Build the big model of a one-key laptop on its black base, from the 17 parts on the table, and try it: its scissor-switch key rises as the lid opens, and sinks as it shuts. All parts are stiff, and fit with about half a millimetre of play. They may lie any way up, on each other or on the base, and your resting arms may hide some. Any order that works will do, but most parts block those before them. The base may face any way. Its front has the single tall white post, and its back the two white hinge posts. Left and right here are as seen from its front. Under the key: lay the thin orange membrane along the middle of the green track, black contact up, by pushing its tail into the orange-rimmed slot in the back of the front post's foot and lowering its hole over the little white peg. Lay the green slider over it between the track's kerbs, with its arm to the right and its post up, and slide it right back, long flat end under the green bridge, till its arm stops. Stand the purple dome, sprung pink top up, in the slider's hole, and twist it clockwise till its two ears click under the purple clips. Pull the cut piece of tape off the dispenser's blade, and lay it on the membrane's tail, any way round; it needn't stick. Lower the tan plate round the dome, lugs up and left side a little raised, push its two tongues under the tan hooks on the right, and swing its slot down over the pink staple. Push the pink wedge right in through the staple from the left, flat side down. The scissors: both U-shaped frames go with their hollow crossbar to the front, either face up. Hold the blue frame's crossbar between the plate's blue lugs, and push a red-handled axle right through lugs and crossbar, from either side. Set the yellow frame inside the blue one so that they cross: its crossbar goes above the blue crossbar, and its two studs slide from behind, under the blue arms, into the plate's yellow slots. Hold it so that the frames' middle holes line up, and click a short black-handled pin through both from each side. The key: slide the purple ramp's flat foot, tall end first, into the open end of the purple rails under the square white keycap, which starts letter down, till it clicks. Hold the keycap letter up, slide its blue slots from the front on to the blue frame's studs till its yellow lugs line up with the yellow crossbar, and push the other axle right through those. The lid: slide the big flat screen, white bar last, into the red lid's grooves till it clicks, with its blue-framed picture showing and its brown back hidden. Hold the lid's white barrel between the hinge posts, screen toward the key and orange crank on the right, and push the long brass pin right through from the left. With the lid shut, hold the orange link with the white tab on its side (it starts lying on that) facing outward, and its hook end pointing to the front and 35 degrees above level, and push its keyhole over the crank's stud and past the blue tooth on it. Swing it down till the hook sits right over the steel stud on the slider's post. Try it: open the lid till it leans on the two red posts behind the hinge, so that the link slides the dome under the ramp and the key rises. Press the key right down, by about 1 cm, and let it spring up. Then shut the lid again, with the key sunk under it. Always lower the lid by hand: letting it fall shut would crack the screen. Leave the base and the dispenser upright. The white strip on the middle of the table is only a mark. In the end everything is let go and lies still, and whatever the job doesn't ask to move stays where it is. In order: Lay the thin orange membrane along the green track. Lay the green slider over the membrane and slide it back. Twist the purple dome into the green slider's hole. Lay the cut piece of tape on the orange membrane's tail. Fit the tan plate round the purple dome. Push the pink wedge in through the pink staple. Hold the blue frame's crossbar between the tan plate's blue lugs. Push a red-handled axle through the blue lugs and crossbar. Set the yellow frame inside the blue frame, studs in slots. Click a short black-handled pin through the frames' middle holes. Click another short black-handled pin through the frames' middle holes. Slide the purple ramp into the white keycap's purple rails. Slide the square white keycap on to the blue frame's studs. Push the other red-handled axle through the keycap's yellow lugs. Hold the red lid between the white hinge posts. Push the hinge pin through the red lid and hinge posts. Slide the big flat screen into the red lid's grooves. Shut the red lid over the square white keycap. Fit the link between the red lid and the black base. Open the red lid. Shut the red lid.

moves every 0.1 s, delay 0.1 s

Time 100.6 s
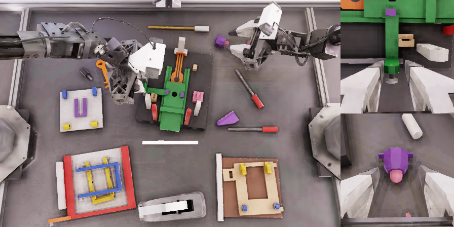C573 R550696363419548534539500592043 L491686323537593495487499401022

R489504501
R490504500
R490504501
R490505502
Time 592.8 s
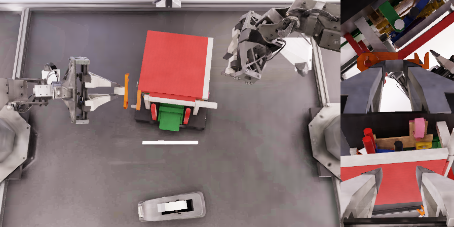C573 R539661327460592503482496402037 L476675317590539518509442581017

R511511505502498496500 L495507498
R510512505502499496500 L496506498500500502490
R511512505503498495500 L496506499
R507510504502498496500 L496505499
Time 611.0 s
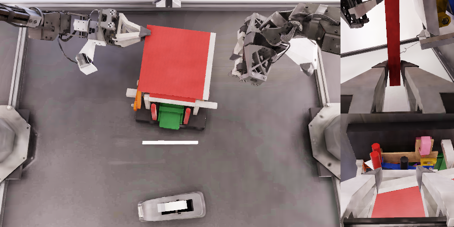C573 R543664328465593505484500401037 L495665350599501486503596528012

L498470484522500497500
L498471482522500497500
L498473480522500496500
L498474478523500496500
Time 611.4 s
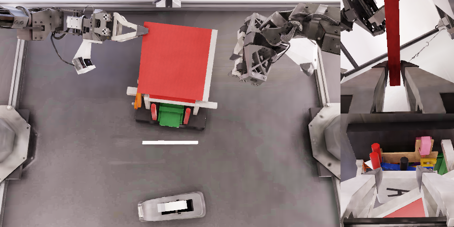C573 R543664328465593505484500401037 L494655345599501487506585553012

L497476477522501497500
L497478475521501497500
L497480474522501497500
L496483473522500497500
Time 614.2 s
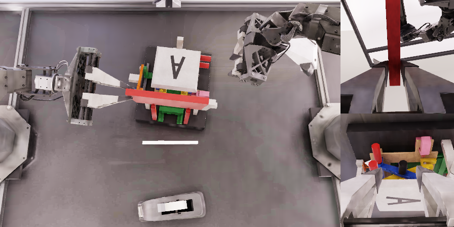C573 R543664328465593505484500401037 L488641302599499487512475596012

L500505499
L500505499
L500505500
L499506500
L500506500
L500507499
L500505499
L500505500
L499506500
L500506499
L500505500
L500506500
L500506499
L500505500
L500506499
L500505500
R489500502500499500464 L499508501501500502511
R478500504500499500464 L499511501502500502511
R466500504500499500478 L499511502501499502507
R458500502 L499509502
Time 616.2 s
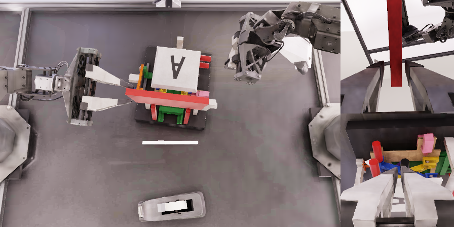C573 R537665330465594505484499401000 L488642302599500487513474596022

R467499500 L499507502
R467499501 L500507501
R463499503 L500506501
R469499501 L500506501
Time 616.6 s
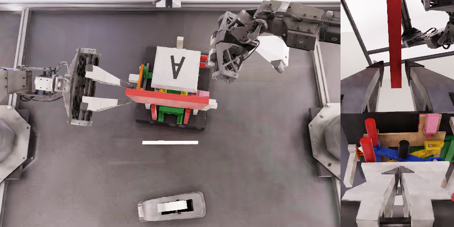C573 R526667331466594505484499401000 L488642302599500487512474596022

R470501500 L500504500
R468502501 L501501499501501501500
R467505501
R470506500
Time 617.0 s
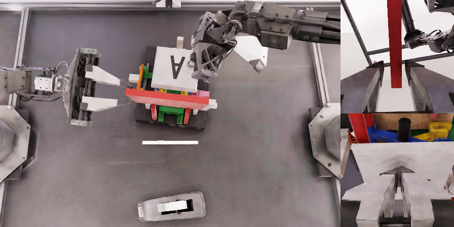C573 R516669332466594505484499401000 L488642302599500487513474596022

R480502500
R488503499
R493505498
R496507496500499501500
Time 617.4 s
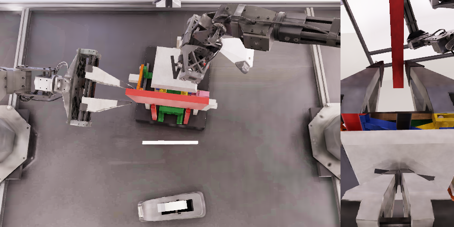C573 R512672333466594505485500401000 L488642302599501486513474596022

R499509496
R501511494
R501511494
R501509494
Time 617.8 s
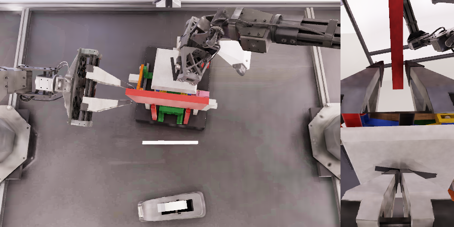C573 R511674333464593505484500401000 L488642302599501486513474596022

R501509494
R502512494
R503513493499498498500
R504512493499498497500
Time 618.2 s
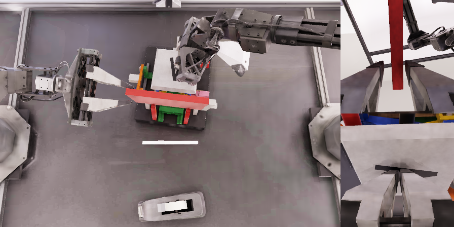C573 R510674333463593506484500401000 L488642302599501486513474596022

R503508495
R505506497500499498500
R504505496
R504506496
R505507497
R504507496
R504506496
R504507496
R505507496
R504507496
R505507496
R505508496
R504506497
R505508496
R504507497
R504507496
R504506497
R505507496
R506512495499499497500
R508516494498499496500
R506506496499499497500
R503497498500499498500
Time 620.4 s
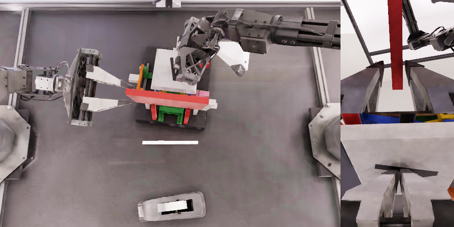C573 R510674333462592506484500401000 L488642302599501486513474596022

R503493498
R503491498
R503486499
R503481501501501500500
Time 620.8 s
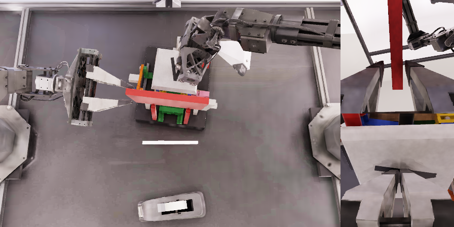C573 R511673333465594505485500401000 L488642302599501486513474596022

R513477499501500500500
R523476496
R533476494
R538477495499500501500
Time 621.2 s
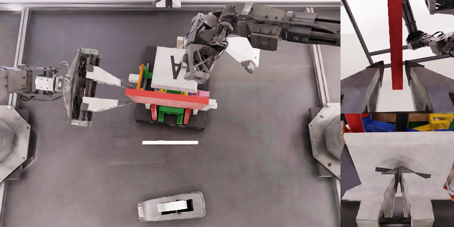C573 R517667331466594505485500401000 L488642302599501486513474596022

R530483496
R531488496
R536491494
R540492495
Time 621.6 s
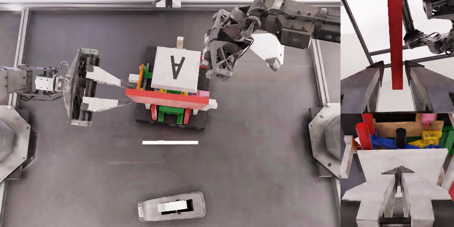C573 R529663329466594504485499401000 L488642302599501486513474596022

R538492496
R534495496
R528496496
R524497497
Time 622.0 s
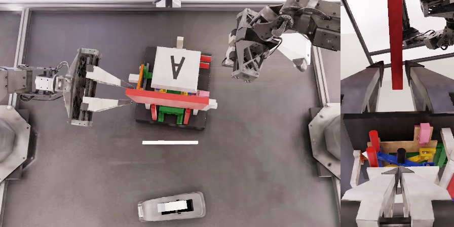C573 R540661328465594504485499401000 L488642302599501487513474596022

R519497498
R512499498
R510500498
R510500498
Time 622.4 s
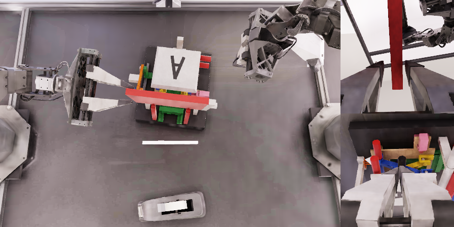C573 R545660328465594504485499401000 L488642302599501487513474596022

R511500498
R511500498
R511500498
R509500499
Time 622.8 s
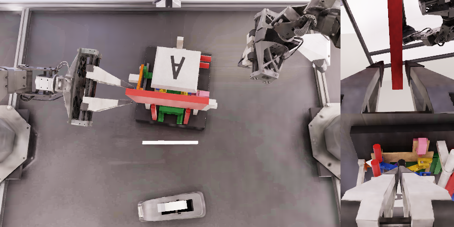C573 R548659327465594505485499401000 L488642302599501487513474596022

R506501499
R503501499
R502501499
R501501499
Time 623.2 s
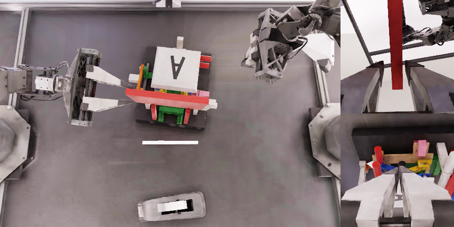C573 R549660327465594504485499401000 L488642302599501487513474596022

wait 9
R499499500501500500540 L500501499500500500489
R498498500502500501540 L500500499499500500489
R498498500502500501534 L500501499499500500493
R498499499501500501515 L500501498
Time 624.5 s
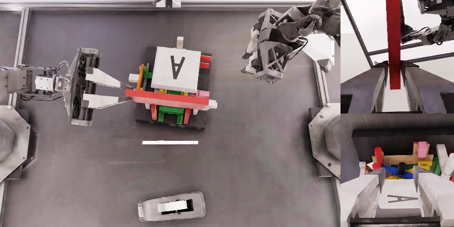C573 R549659327465594505485500401041 L488642302599500487513474596012

R499499498500500500505 L501499506495500501500
R498499498 L501495513490500501500
L502493521485500502500
R499499499 L503493525483500502500
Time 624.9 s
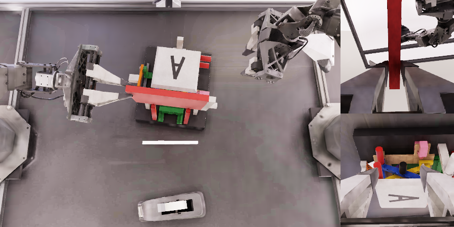C573 R549660328465593505485500401045 L488641306599501487513485598012

R498499499 L504496525483500502500
L504497523483501502500
R499499499 L503499520485501502500
R499498499 L503499519487500501500
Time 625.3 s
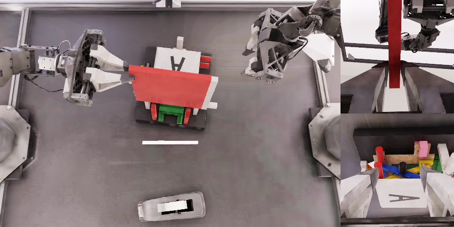C573 R549660328465593505485500401045 L489640314599501487513507599012

R498499499 L503500517488500501500
L503501518487500501500
R498499499 L503502519486500502500
L503503521485500502500
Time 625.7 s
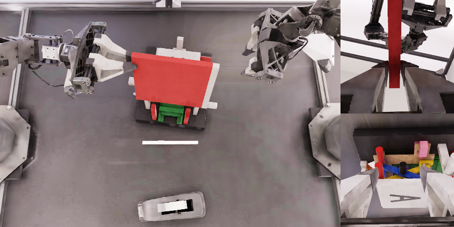C573 R549660328465594505485500401045 L490640320599500487513523596012

R498498499 L503506523483500502500
L503507524482500502500
L503507520484500502500
R498499499 L502506517487500502500
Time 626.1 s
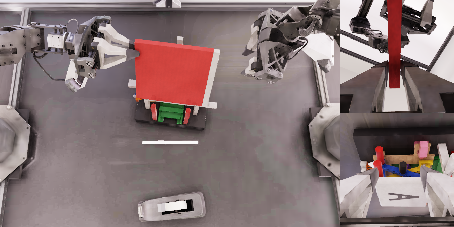C573 R549660328465594505485500401045 L491642327599500487512543590012

R498499499 L502509518484500502500
R498499499 L503512521481500503500
L503512521482500502500
R498499499 L502512518484500502500
